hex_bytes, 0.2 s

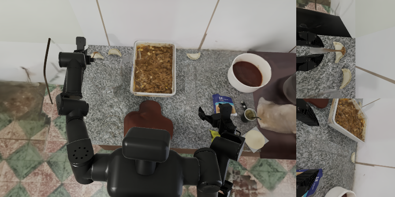R 350 1151 398, -18 59 79, 98 3 20, 105. L -372 1232 741, 2 86 52, 100 0 -4, 17. Camera 1356, 1 93 36, 100 -1 0

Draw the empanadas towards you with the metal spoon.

80080080080080080000072A8026D980A6867FBFFF
